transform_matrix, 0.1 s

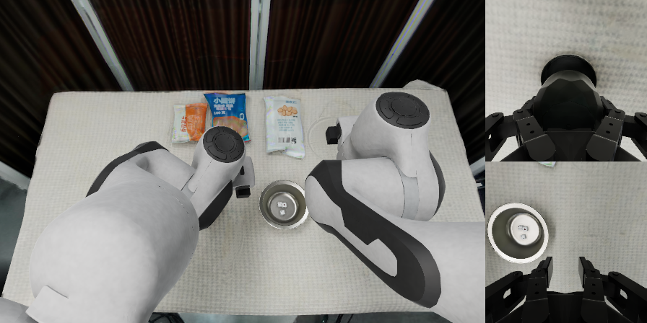R 480 -155 165, -2 0 -100, 18 -98 0, 33. L 471 149 64, 3 20 -98, -97 -24 -8, 67. Camera 216 33 883, 40 3 -92, 11 -99 1
right matrix: 0.984 0.176 -0.021 0.480 0.176 -0.984 -0.002 -0.155 -0.021 -0.002 -1.000 0.165; gripper: 0.033
left matrix: 0.253 -0.967 0.030 0.471 -0.950 -0.242 0.199 0.149 -0.185 -0.079 -0.980 0.064; gripper: 0.067

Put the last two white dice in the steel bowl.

right matrix: 0.984 0.177 -0.021 0.480 0.177 -0.984 -0.002 -0.155 -0.021 -0.002 -1.000 0.165
left matrix: 0.267 -0.963 0.040 0.478 -0.947 -0.254 0.198 0.143 -0.181 -0.091 -0.979 0.062; gripper: 0.053
